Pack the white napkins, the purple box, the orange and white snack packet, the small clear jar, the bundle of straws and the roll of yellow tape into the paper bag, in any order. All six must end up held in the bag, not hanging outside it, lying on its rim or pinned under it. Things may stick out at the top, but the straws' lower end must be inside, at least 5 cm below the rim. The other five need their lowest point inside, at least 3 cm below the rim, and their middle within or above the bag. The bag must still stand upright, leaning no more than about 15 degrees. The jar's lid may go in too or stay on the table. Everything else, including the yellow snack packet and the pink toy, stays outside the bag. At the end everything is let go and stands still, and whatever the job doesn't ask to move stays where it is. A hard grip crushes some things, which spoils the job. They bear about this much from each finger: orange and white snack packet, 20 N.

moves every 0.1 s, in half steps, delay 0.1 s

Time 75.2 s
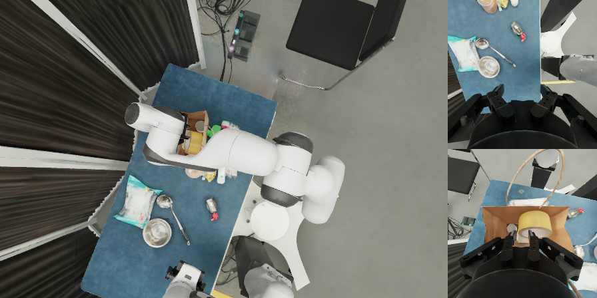C585 R460795295539592495488500401032e542705255 L463782157501600499590499457085e570696109

R496498501
R496496501
R496496501
R496496499
R496496499
hold
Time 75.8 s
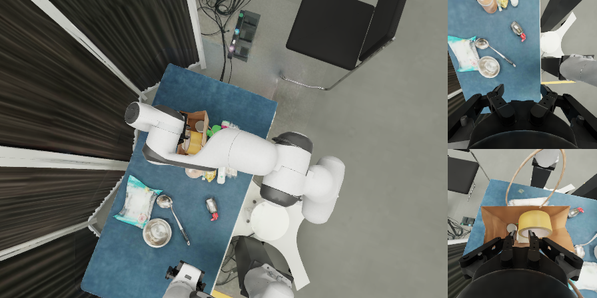C585 R460795295539592495488500401032e542706255 L463782157501600499590499457085e570696109

hold
hold
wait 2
R498482499
R496462501
R499428502497494503531
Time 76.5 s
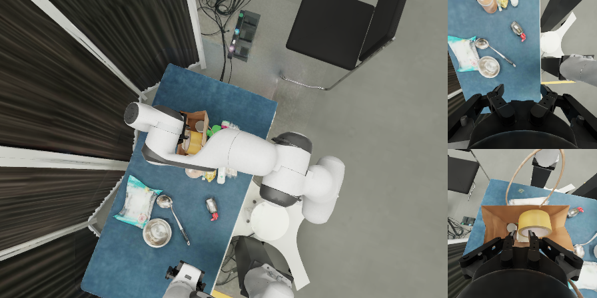C585 R459795295539592495488500401032e542705255 L463782157501600499590499457085e570696109

R504404506494488506531
R544414508486470516527
R580432512479454525518
R618458512473442531509
R640480511470438534500
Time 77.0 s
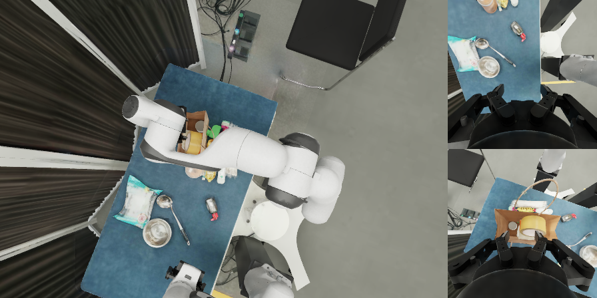C585 R461782297533594494501494400062e548702254 L463782157501600499590499457085e570696109

R654494507469436536500
R656500499470434539500
R651508495472434541500
R646512492473434542500
R636528490473434542500
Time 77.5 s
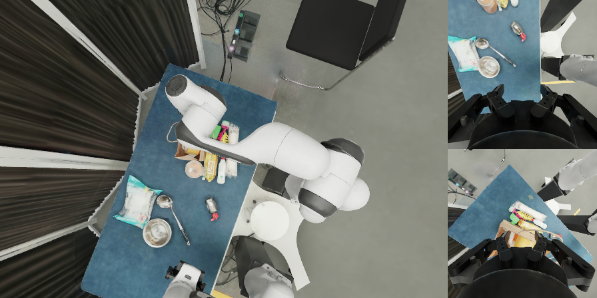C585 R483779301517597484540478411062e570691249 L463782157501600499590499457085e570696109

R626542489473434542500
R611566488473434542500
R599586488473434542500
R578618488476436541500
R561642489477436539500
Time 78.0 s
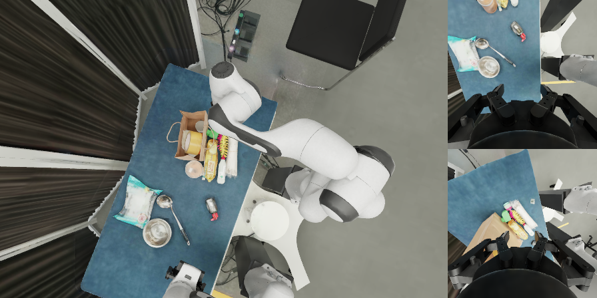C585 R502787303503595469576477439062e583689246 L463782157501600499590499457085e570696109

R544662487477440537500
R533676490479442533500
R525678494479444531500
R522674497480446529500
R519652500483454526500
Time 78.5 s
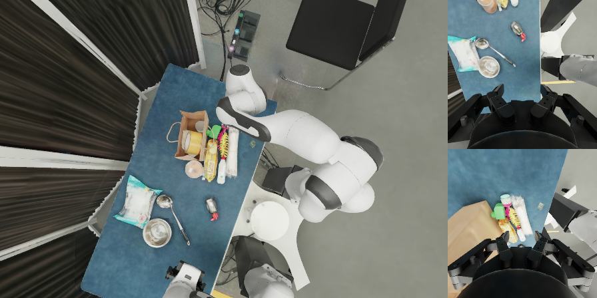C585 R508814301496589454595489471062e575691253 L463782157501600499590499457085e570696109

R518630502486460523500
R511592506490470518500
R506562506494476513500
R501534504497484509500
R499518502499490508500
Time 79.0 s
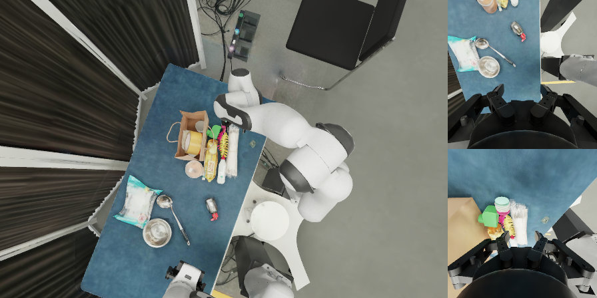C585 R511834301498584446600497491062e561698263 L463782157501600499590499457085e570696109

R499508497499492508500
R501504496500494506500
R504506495500494506500
R504506493501496504500
R506506494
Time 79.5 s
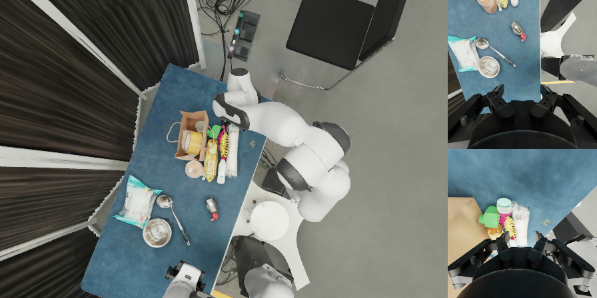C585 R510834302498584446600499493062e559699264 L463782157501600499590499457085e570696109

R506506496
R506504494
R506502496
R504500495
hold
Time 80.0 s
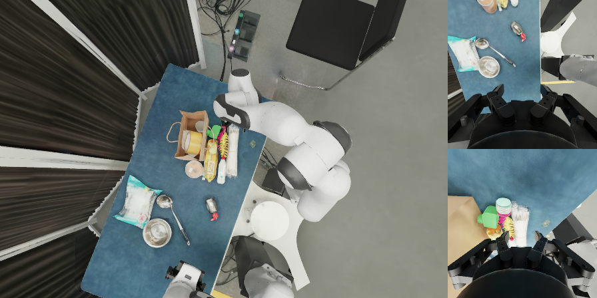C585 R511836302497584446600500494062e560699264 L463782157501600499590499457085e570696109

R501496498
R498494499
R498494499
R498494499
R501496498
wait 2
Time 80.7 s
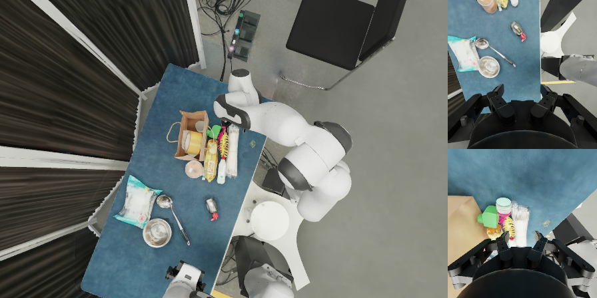C585 R511835301497584446600500494062e560698264 L463782157501600499590499457085e570696109

hold
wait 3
R500514500
R498526499
R498542499
R498556499
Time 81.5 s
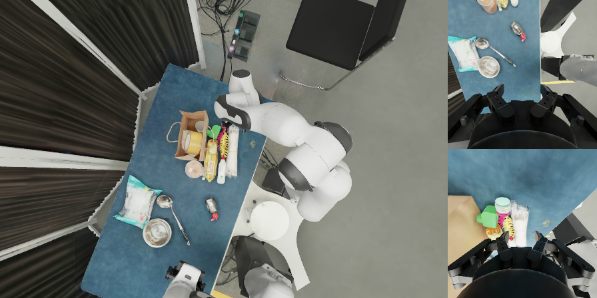C585 R511836301496584446600500494062e560698264 L463782157501600499590499457085e570696109

R497566501
R499570502
R499562504
R496552505
R495534509
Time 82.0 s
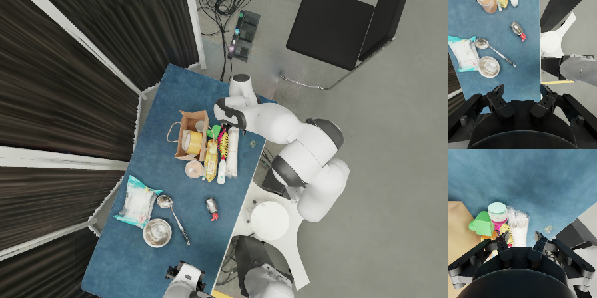C585 R512844300497584447600499493062e556701266 L463782157501600499590499457085e570696109

R492520510
R492512512
R490508511
R501508511499502502500
R513508511497506501500
R528508509497510501500
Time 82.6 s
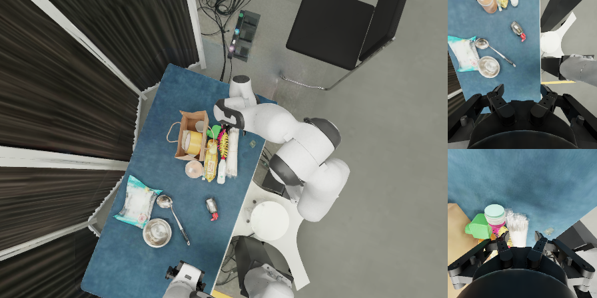C585 R512847300497584446600499493062e555702267 L463782157501600499590499457085e570696109

R542508506499514502500
R541506503499514502500
R538502500499512502500
R527502501499506502500
R516504501
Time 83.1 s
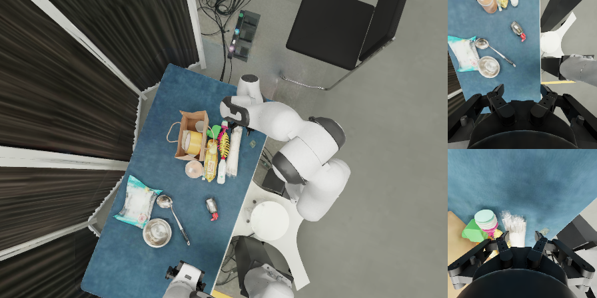C585 R518847300492584446599499484062e557701268 L463782157501600499590499457085e570696109

R499504502501500503506
R486504504501500503506
R480504504
R476504503
R480510508
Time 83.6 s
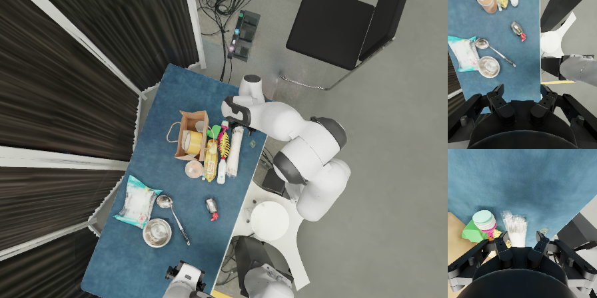C585 R518847300491584446598500482068e557701268 L463782157501600499590499457085e570696109

R487516515
R492524523
R495532528
R496536530
R498536531
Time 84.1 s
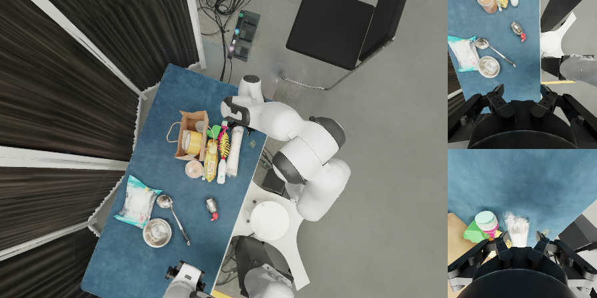C585 R517848301490584447598500482068e557702268 L463782157501600499590499457085e570696109

R498530527
R497526522
R496520518500496500460
R495516515500496500460
R493514515500496500460
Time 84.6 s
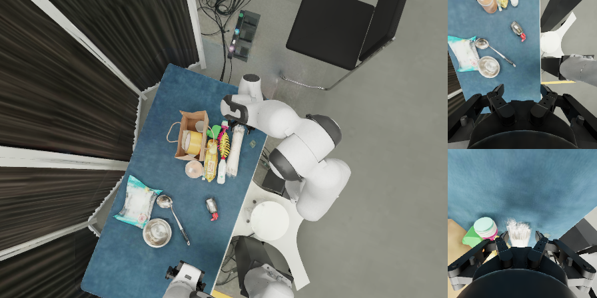C585 R517851303491584447598500482060e555703270 L463782157501600499590499457085e570696109

R493512515500498500460
R496514511498498499460
R499514510498498499460
R500514506498498499460
R502514507
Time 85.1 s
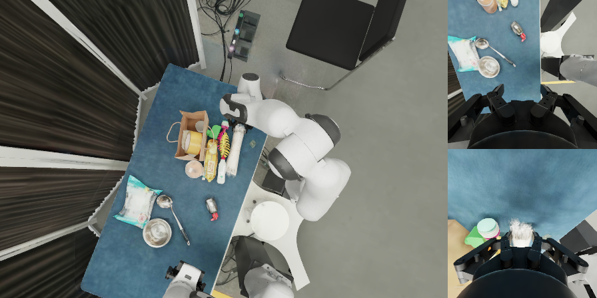C585 R516851304490584447599501483046e555704270 L463782157501600499590499457085e570696109

R503512505
R503512505
R503512505
R503512505
R503512505
R503512505
R503512505
R503512505
R503512505
R505490504
R508468503
R505424504507500498490
R506380502514500496490
R496334501530500493490
R486302491545500492490
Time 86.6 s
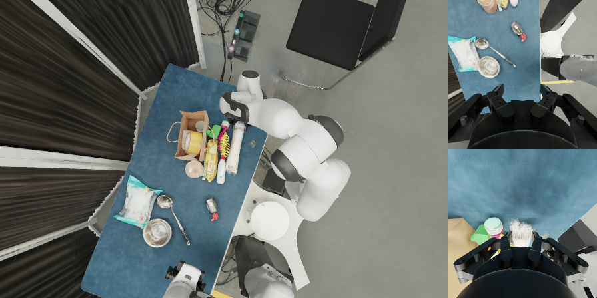C585 R516845307492586450599501484046e559701267 L463782157501600499590499457085e570696109

R481288481558502492490
R480288477566502492490
R484296473567504495490
R487306477569504495490
R487314483569504495490
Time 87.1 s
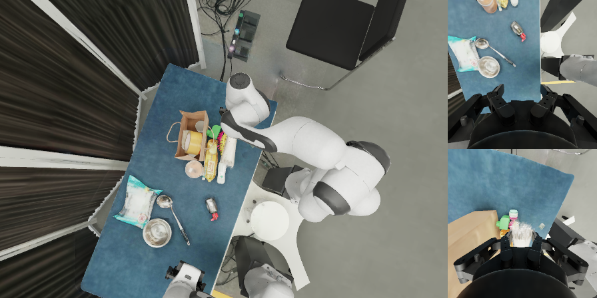C585 R509809310499599484599499487045e583689247 L463782157501600499590499457085e570696109

R489318490570504494490
R492320493568504491490
R494318500568506491490
R492314510570506492490
R492310516570508492490
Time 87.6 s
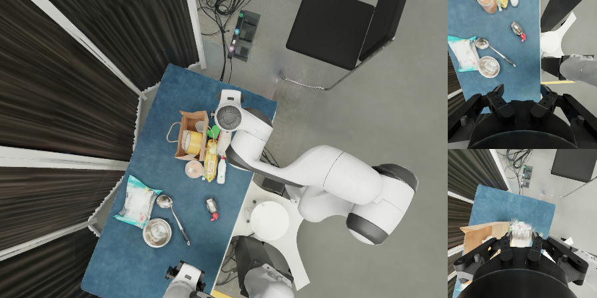C585 R502776309501597526600501490045e600689232 L463782157501600499590499457085e570696109

R490310518573508490490
R485310518573508490490
R458322511572508492490
R433334505571508494490
R397380493561510495490
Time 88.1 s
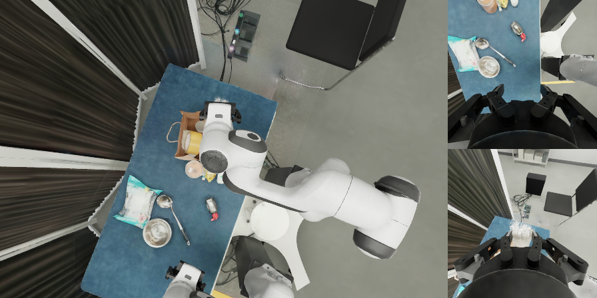C585 R495743310505577564600499492045e601690224 L463782157501600499590499457085e570696109

R368422486552510496490
R363462486539510498490
R368482492529510501490
R403488501520510503490
R430482506515510505490
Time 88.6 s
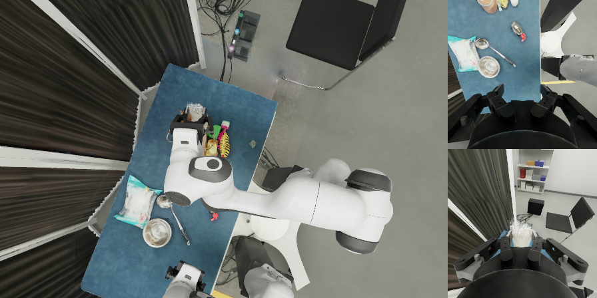C585 R473733305508558581600497493045e586688229 L463782157501600499590499457085e570696109

R465474510513508506490
R487468508513508506490
R500466506513508506490
R507468504513508506490
R508470503511506506490
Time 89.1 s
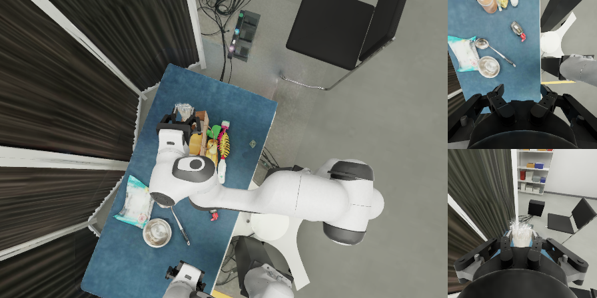C585 R465734305509556582600497491045e578689234 L463782157501600499590499457085e570696109

R508472503511506506490
R506478502509506505490
R506484502508504503490
R504492501
R504496501
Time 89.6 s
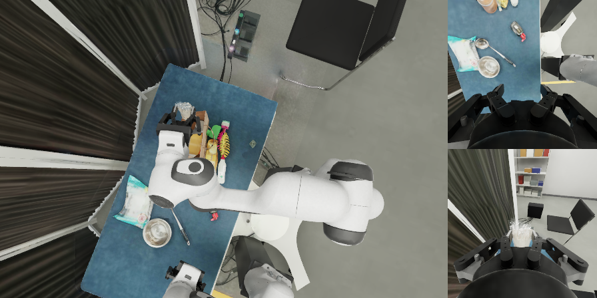C585 R466731306510552585599500488045e578689234 L463782157501600499590499457085e570696109

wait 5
R504522499
R506544500
R506586500
R503620499
R498646499
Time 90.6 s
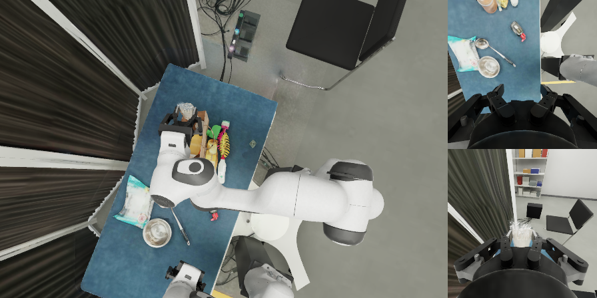C585 R467736306511552585599499487045e577689234 L463782157501600499590499457085e570696109

R496658499
R494660500
R494658500
R492652497
R493646496
